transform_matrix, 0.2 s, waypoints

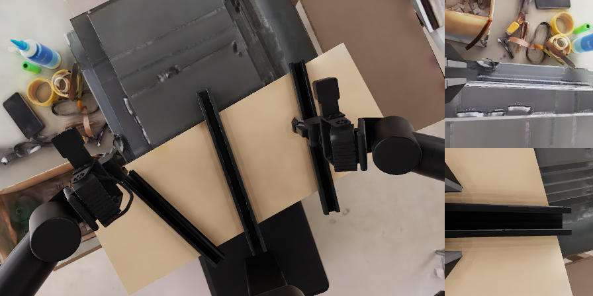R 396 -261 37, 34 -3 -94, -10 -99 0, 67. L 469 241 87, 37 6 -93, 17 -98 0, 13. Camera 401 -39 910, 0 2 -100, -33 -94 -2
right matrix: 0.936 -0.100 0.338 0.396 -0.094 -0.995 -0.034 -0.261 0.340 0.000 -0.940 0.037; gripper: 0.067
left matrix: 0.911 0.175 0.373 0.469 0.163 -0.985 0.064 0.241 0.379 0.002 -0.925 0.087; gripper: 0.013

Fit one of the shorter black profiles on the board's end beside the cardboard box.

right matrix: 0.935 -0.099 0.340 0.397 -0.094 -0.995 -0.031 -0.260 0.341 -0.003 -0.940 0.035; gripper: 0.064
left matrix: 0.911 0.175 0.373 0.469 0.162 -0.985 0.065 0.241 0.379 0.001 -0.925 0.087; gripper: 0.014
